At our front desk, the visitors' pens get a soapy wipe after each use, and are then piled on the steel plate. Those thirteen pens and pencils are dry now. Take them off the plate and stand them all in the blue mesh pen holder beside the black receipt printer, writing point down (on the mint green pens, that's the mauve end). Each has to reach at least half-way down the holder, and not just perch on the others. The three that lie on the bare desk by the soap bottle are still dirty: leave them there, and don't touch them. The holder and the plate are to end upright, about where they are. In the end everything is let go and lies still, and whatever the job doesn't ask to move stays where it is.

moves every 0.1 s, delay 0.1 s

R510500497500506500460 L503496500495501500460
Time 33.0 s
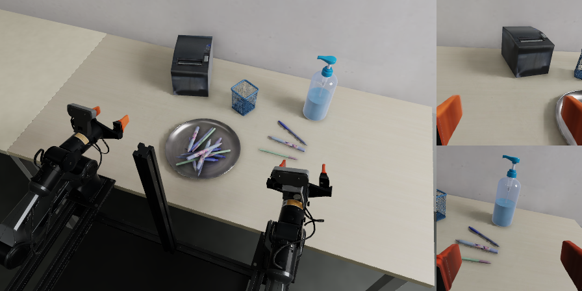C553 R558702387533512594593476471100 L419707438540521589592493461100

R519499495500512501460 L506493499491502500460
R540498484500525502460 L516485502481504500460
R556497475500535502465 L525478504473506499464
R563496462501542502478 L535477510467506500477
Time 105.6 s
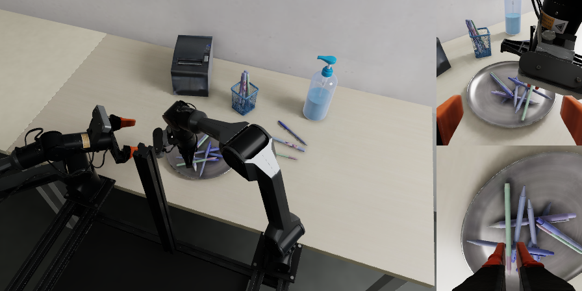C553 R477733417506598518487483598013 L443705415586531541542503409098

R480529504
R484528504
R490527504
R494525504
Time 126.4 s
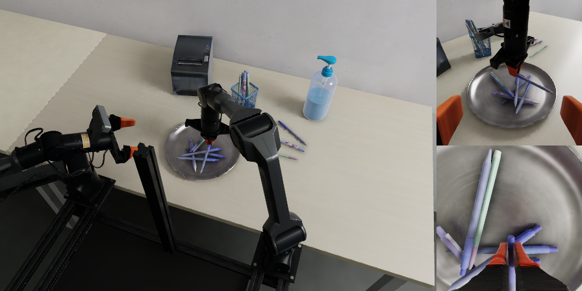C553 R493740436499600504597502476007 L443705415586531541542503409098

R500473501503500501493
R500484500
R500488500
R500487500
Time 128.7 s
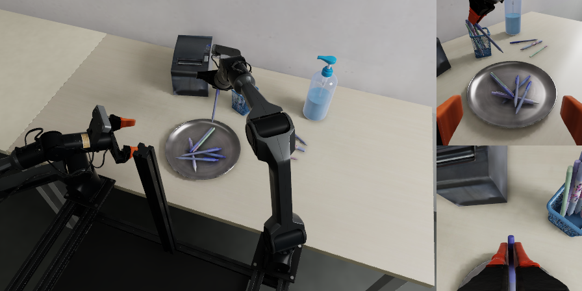C553 R501708473484578560597522497007 L443705415586531541542503409098

R533436551537497494493
R538442546538499492493
R541447541539500490493
R540467528536501490493
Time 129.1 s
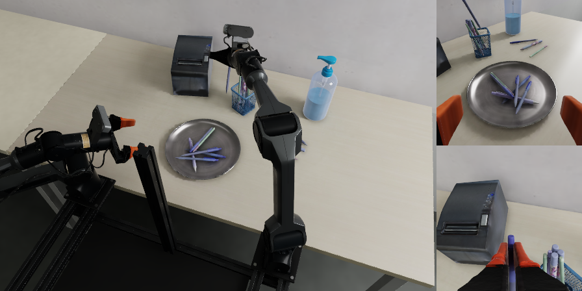C553 R512690490486550585598516507007 L443705415586531541542503409098

R537486517532501490493
R527500507523501492493
R518504502516501494493
R509502500510501496493
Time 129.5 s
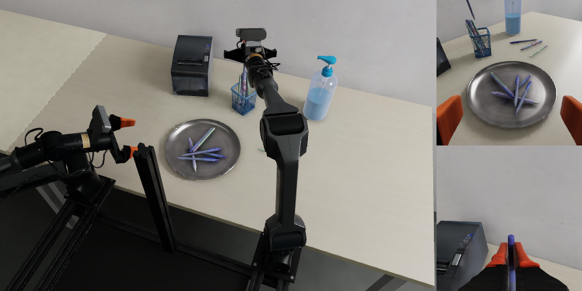C553 R522686496490525596599504509007 L443705415586531541542503409098

R505500500506501499493
R504499501503501500493
R503499501
R503500501
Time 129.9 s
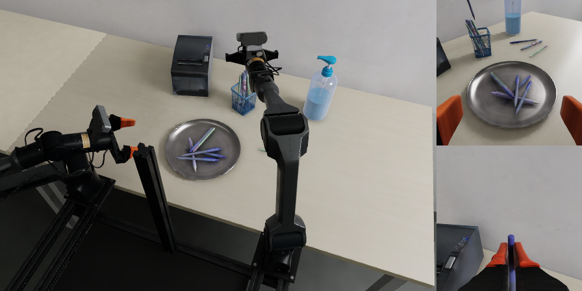C553 R524686496490518598600500510007 L443705415586531541542503409098

R503500501
R503500501
R502501501
R502502500
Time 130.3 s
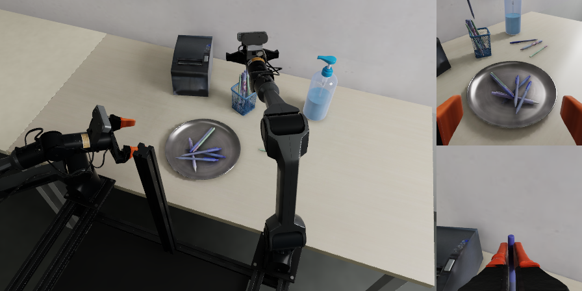C553 R524685496491517598600500509007 L443705415586531541542503409098

R501503500
R500502500
hold
hold
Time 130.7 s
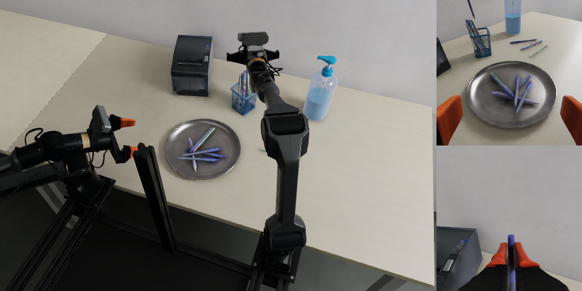C553 R525686496491517598600501509007 L443705415586531541542503409098

R499516498500500500509
R499531495500499499500
R499541494
R499544494
R499540494
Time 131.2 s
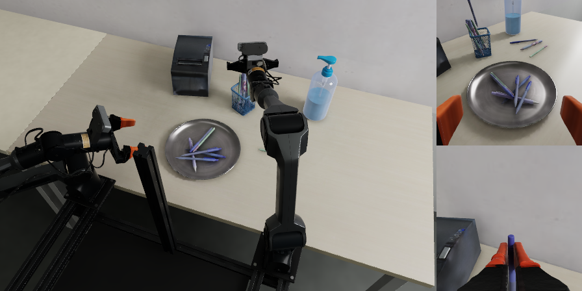C553 R525695494491517598600500509008 L443705415586531541542503409098

R499535494
R498530495
R498527496
R498524496
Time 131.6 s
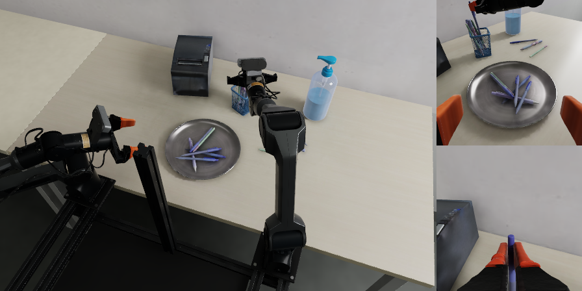C553 R526708492491517598600500509008 L443705415586531541542503409098

R498523496
R497520496
R497519497
R497512498
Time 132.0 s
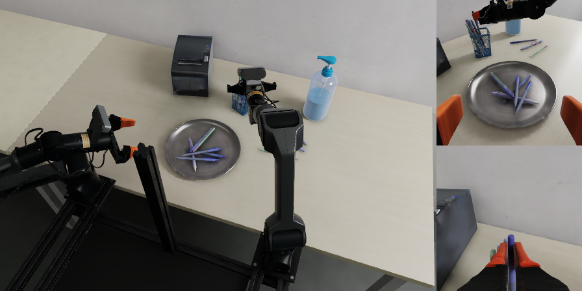C553 R526715490491517598600500509008 L443705415586531541542503409098

R497506499
R497502499
R497500499
R497501499
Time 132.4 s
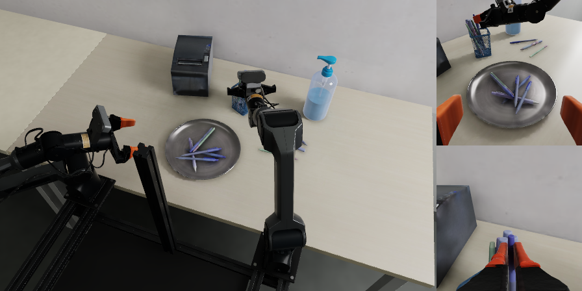C553 R526717490491516598600500509008 L443705415586531541542503409098

R497501500
R498500500
hold
R499500500500500500514
R499500500500500500509
hold
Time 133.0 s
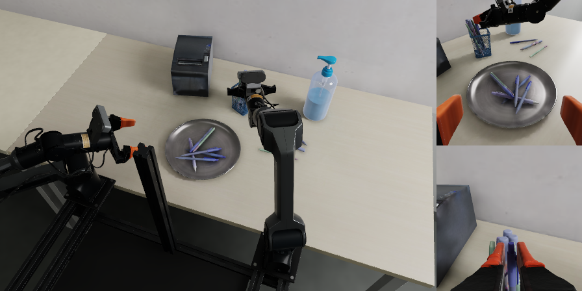C553 R526717490491516598600500509016 L443705415586531541542503409098

hold
hold
hold
hold
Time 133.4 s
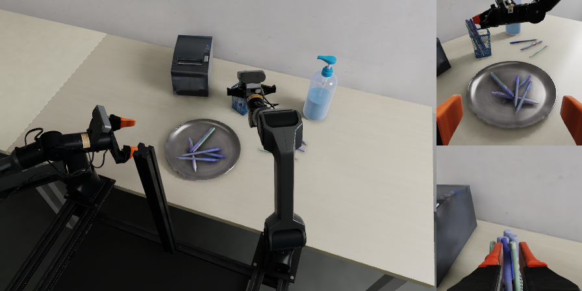C553 R526717490491516598600500509017 L443705415586531541542503409098

R501498496
R501496493
R500488482
R500477473501499500500
R493463463501497500500
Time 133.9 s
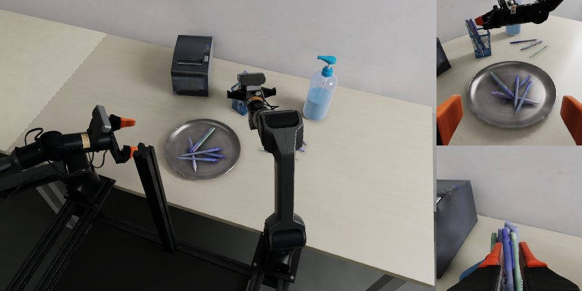C553 R526718486491519598600500509017 L443705415586531541542503409098

R487455458500496500500
R481453452498494499513 L503498500499501504460
R477456448497493499513 L505496500498502508460
R479462442496493498506 L513492501496503518460
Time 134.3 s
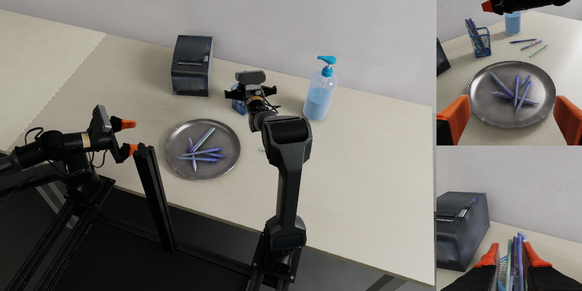C553 R522703472487518598599499513026 L443705415586533540541503409074

R481467439495493498500 L519491503494504526465
R485474435494493498500 L527494506493505531478
R487479433494493497500 L532498508494506533492
R491487430495493497500 L538507509494507535500
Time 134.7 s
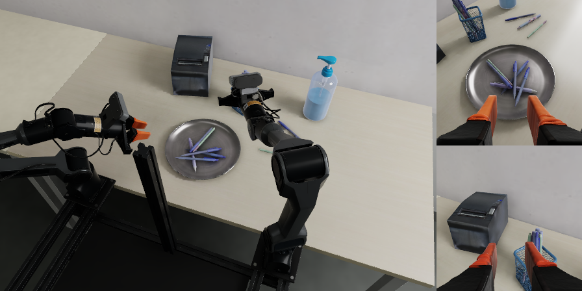C553 R515690452479522595598499522030 L450701417575557534535509407030

R493492428495492497500 L542513509493506535500
R497500427494493497500 L544524509494506535500
R499506427494493497500 L544531510495506535500
R502515428494493497500 L543541509495507535500
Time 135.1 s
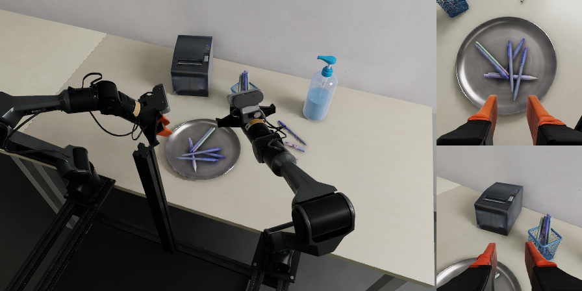C553 R513686428471526592595496531030 L466705420549584523524512404030

R505521429494492497500 L542549508495507536500
R507529432494492497500 L536553505496507534500
R509535435494492497500 L531557504496507532500
R510543441494492496500 L519547502497505525500
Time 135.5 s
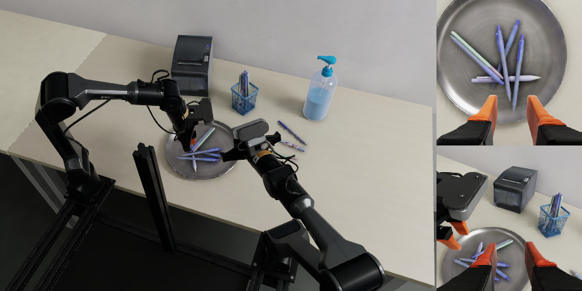C553 R514692404464531588592495540030 L481721423515598515512513402030

R510547445494492496500 L511536501498504519500
R508541460495494497500 L503519500499503511500
R505533472495495498500 L498508499500502506500
R503519485497498499500 L496502499500501504500
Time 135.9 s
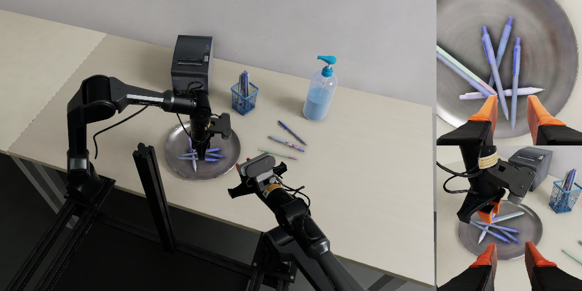C553 R517703388458534584588494547030 L486732423498599513506513401030

R501509493 L496501500500501503500
R501504497 L496501500
R501502499 L496501500
R501502499 L497501500
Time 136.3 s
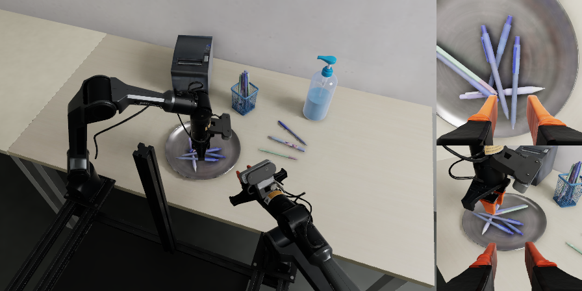C553 R517707385456536582587494549030 L486732423497599513506513401030

R501503499 L498501500
R501502499
hold
hold
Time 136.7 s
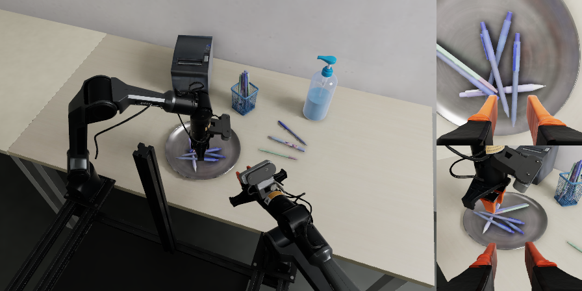C553 R517708384456537582587494550030 L486733423495599513505513401030

hold
hold
hold
L510511501500500502490
L520522502499501504490
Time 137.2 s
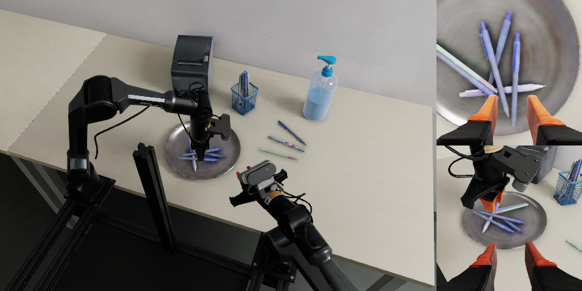C553 R517708384456537582587494549030 L486733423495599513505513401027

L516519502499500504495
L511523501499500503500
L509526500499500503500
L507529500
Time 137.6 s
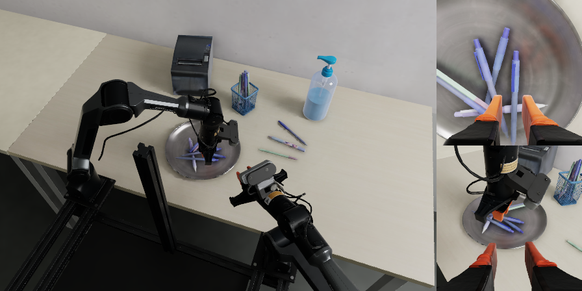C553 R517708384456537582587494549030 L490739424491599512504512401020

L505528501
L504522502
L501519501
L499513501
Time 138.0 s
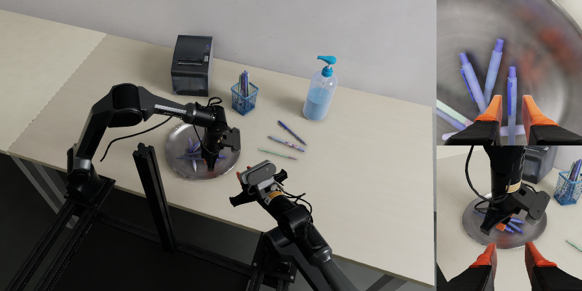C553 R517708384456537582587494549030 L492748424488599511502511401020

L499508501
L499504501
L499503500
L499503500500499500479
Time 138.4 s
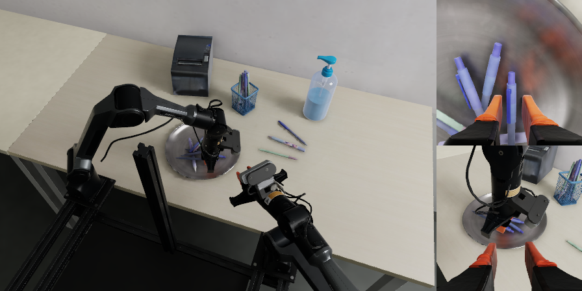C553 R517708384456537582587494549030 L492751424488599511502511401020

L499503500500499500479
L499502501500499500493
L498502500500500500493
L499502500500500500493
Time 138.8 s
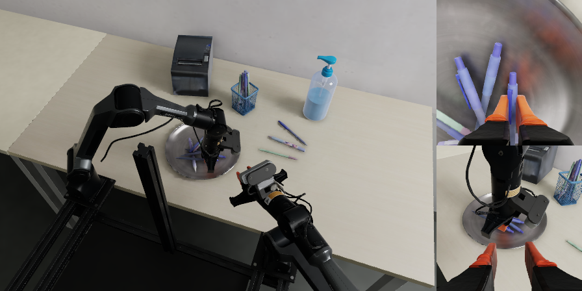C553 R517708384456537582587494549030 L492751424488599511502512401007

L499493500
L500484500500500499493
L500473499501500498493
L502463499501500496493
L502455497501500494493
L503450496502500492493
L504462497501500493493
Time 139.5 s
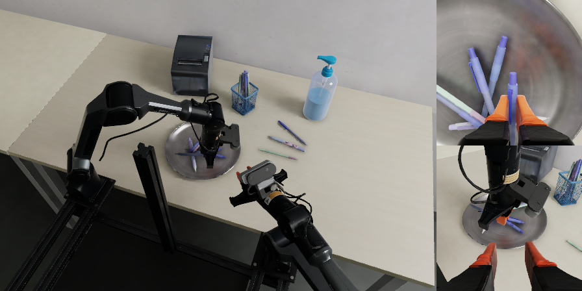C553 R517708384456537582587494549030 L492742424493599512503513401007

L503476497501500496493
L502486498
L501489499
L501489499
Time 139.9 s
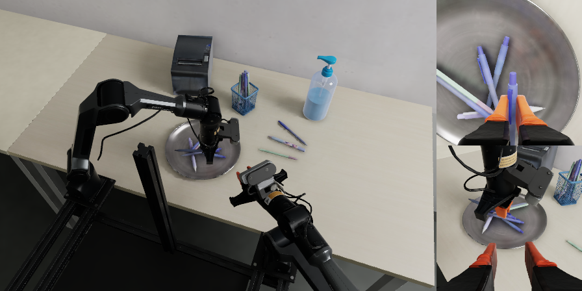C553 R517708384456537582587494549030 L492737423496599513504514401007

L502489499
L502491500
L502494500
L501497500
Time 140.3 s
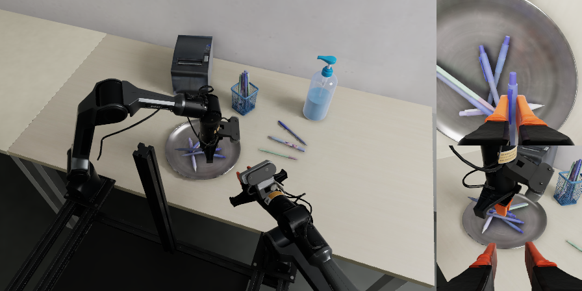C553 R517708384456537582587494549030 L493735423497599514504514401007

hold
hold
hold
L507495505500499496493
L514490509500497493493
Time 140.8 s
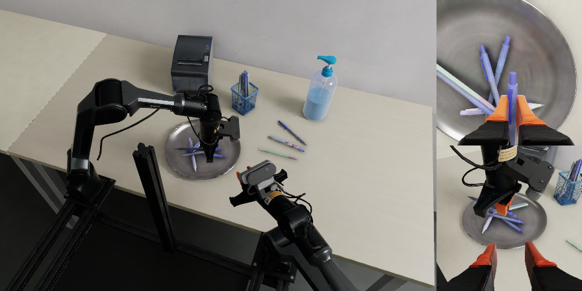C553 R517708384456537582587494549030 L493734423497599514504514401007

L530479521502494484493
L541470533503490477493
L548462543504488471493
L551458548504487468493
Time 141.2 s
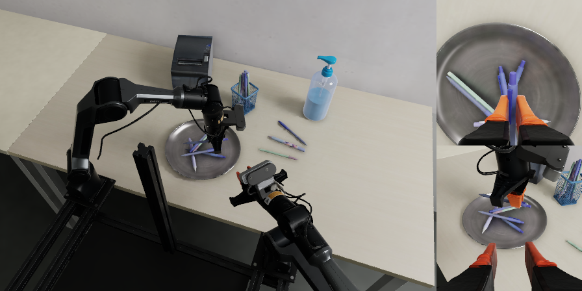C553 R517708384456537582587494549030 L501728430512598517512515402007

L548456551505487467493
L546455552505487467493
L541454555506488467493
L538453557506488467493
